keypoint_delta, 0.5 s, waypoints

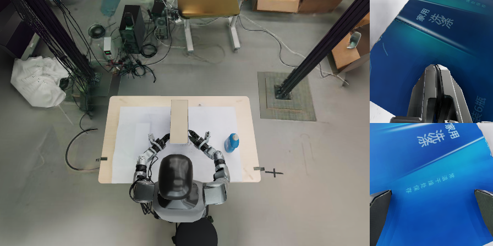R 46 1086 353, -71 10 70, 3 99 -10, 82. L -75 1087 350, 64 11 76, 3 -99 12, 0. Camera 1191, 1 93 37, 100 -2 0

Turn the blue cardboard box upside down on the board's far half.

R478499500496508501491506487 L516498500506503494507503492
